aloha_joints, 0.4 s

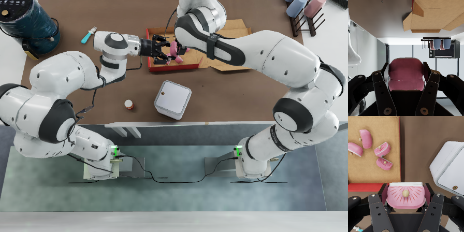R joints 29 -3 11 -109 8 112 124, 415 -7 256, -2 16 -99, -100 -8 1, 63. L joints -25 -11 -5 -142 -94 126 -54, 413 13 223, 6 -93 -36, 100 6 1, 64. Camera -156 16 1131, 27 0 -96, -1 -100 0
[-0.432, -0.199, -0.092, -2.471, -1.641, 2.193, -0.944, 0.73, 0.509, -0.044, 0.196, -1.904, 0.141, 1.959, 2.167, 0.72]

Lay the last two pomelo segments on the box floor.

[-0.429, -0.177, -0.090, -2.482, -1.656, 2.185, -0.899, 0.28, 0.531, 0.031, 0.236, -1.736, -0.020, 1.774, 2.278, 0.27]
